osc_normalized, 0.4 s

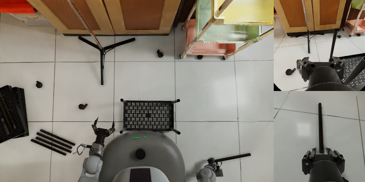R 0 -513 15, 9 -45 -89, -98 -18 0, 40. L 308 221 235, 81 -12 -57, -16 -99 -2, 97. Camera 350 -3 1492, 10 2 -99, 0 -100 -2

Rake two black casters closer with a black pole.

[0.001, 0.003, 0.004, 0.000, 0.000, 0.000, 1.00, 0.000, 0.000, 0.000, 0.000, 0.000, 0.000, -1.00]
